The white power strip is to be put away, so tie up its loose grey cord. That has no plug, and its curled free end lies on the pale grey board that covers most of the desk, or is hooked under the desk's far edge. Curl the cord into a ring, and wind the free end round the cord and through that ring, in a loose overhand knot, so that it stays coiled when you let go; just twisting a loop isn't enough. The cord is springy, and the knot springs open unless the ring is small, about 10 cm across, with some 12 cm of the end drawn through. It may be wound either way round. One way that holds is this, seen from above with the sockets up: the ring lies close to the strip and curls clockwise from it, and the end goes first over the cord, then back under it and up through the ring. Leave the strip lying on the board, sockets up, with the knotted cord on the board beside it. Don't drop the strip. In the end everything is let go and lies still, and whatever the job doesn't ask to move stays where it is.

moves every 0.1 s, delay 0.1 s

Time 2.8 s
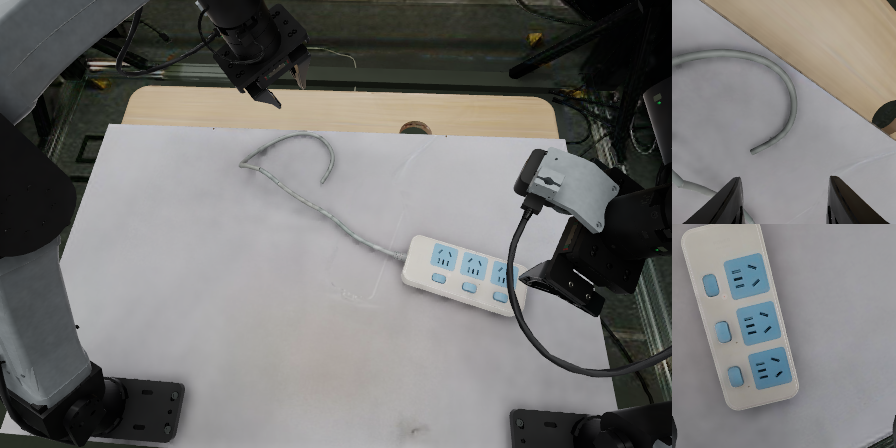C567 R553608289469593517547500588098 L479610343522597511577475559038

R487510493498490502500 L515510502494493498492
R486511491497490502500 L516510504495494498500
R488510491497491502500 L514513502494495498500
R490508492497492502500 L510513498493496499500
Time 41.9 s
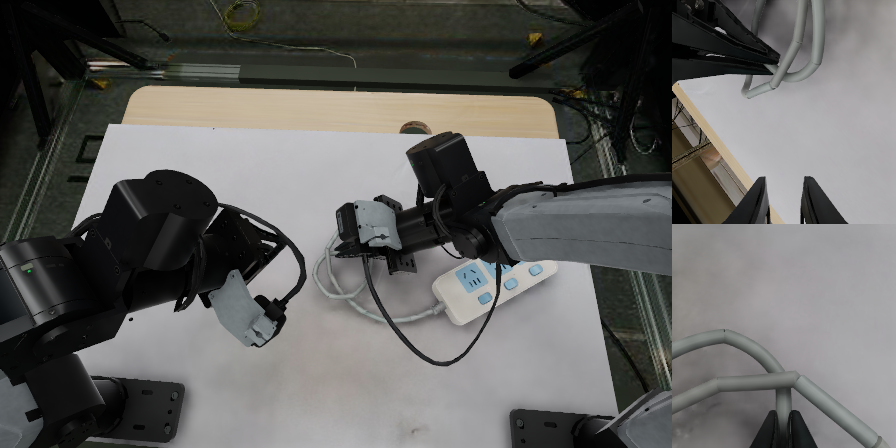C567 R494633294414551489485495599006 L478615291554575538435566461020

R494484499495511503495 L503499503501497490500
R494484499496510503495 L503498504501497490500
R494484504499508503495 L504498503501497492500
R495485507502506503495 L504498503501498494500
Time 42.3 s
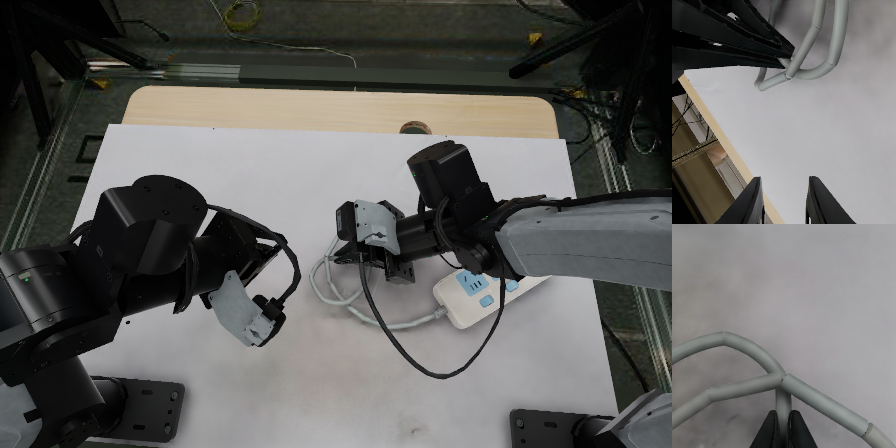C567 R494633292414550491492503600006 L478615292557572540439569461021

R495486508504504503496 L504499502500498495500
R495486507506502503496 L503500502500499496500
R495486506506502503495 L502500501500499496500
R496486506506502503495 L502500501
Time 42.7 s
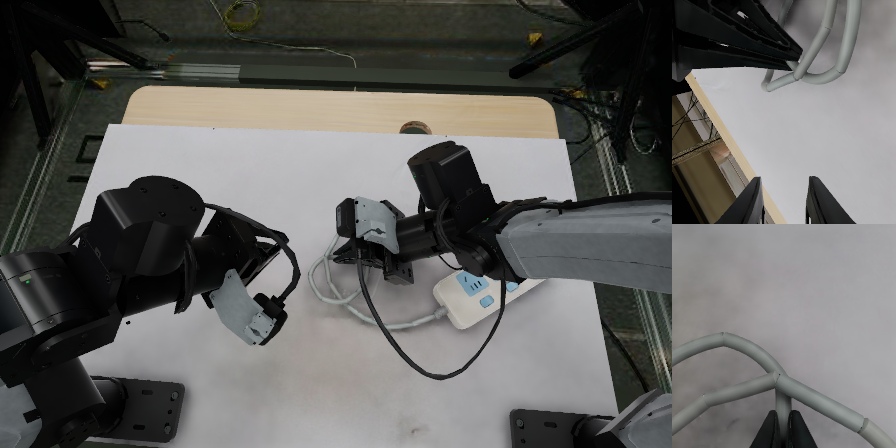C567 R494632293414550493494504600006 L478614292558571540441571460021

R496488505506501502496
R497492505504501502495
R498497503
hold
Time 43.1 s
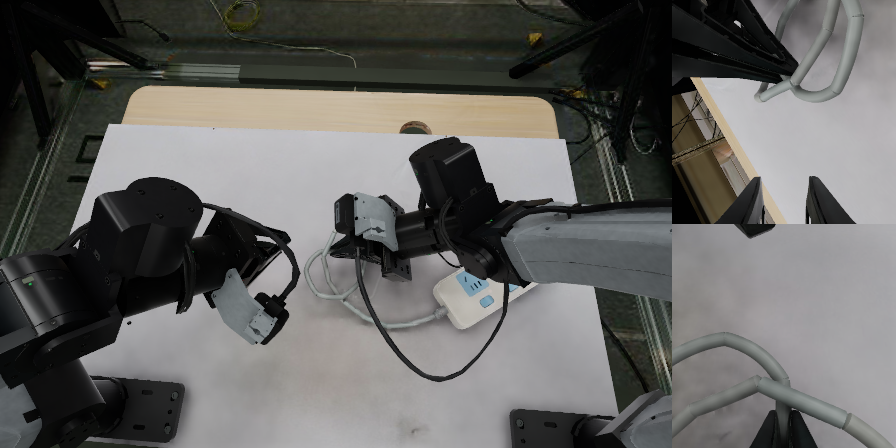C567 R493629294412548496495499600006 L479614292560569541443572460021

hold
hold
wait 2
L499501499487485491500
L499501500473470481500
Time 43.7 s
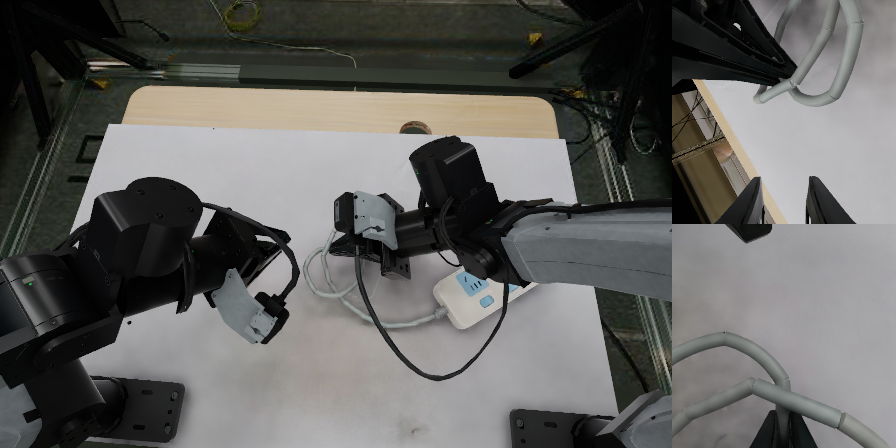C567 R492629294412548496495499600006 L479614292560569541446572457021

L499501500463458473500
L499501500457452469500
L499501500455449467500
L499501500453448466500
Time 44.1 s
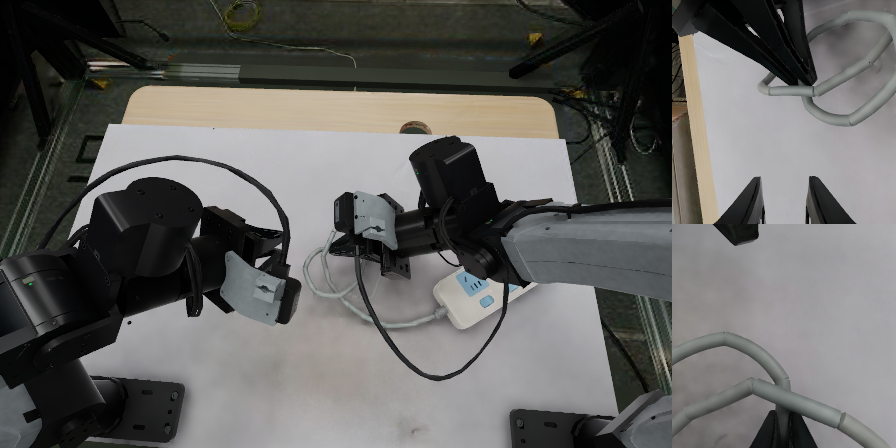C567 R492629294412548496495499600006 L478614293561568541491557419021

L499501500453447465500
L499501500452446465500
L499501499452446465500
L499501499452446465500
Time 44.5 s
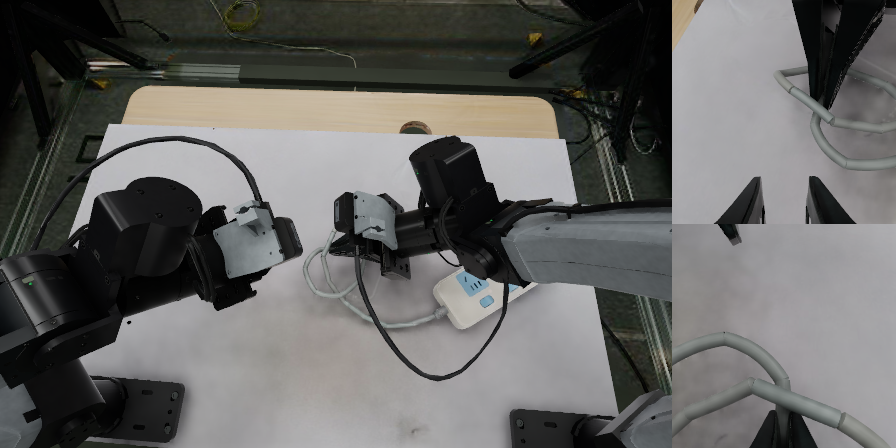C567 R492629294412548496495499600006 L477615293562566543555503416022

L499501499452446465500
L499501499452446465500
L499501499452447465500
L499501500452447465500
